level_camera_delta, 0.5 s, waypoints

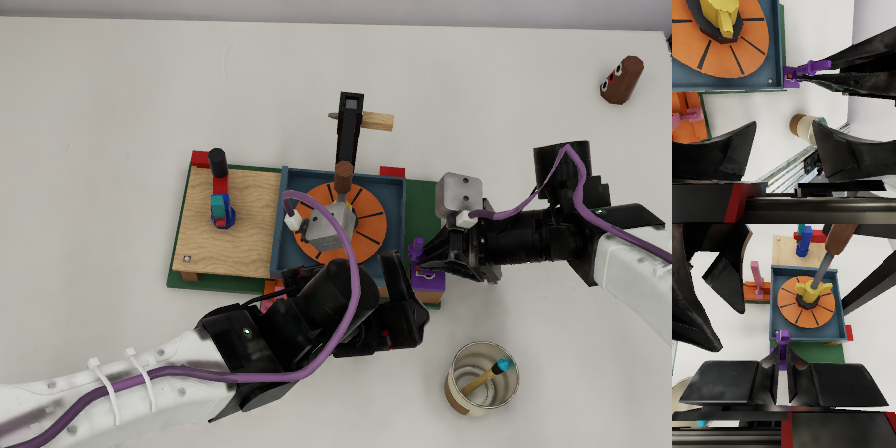R 141 756 332, -88 46 10, 9 -6 99, 11. L 88 756 258, 51 63 59, 81 -58 -8, 91. Camera 863, 4 90 44, 100 -4 0

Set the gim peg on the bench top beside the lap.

R500508500499500500489 L500499500500500500501
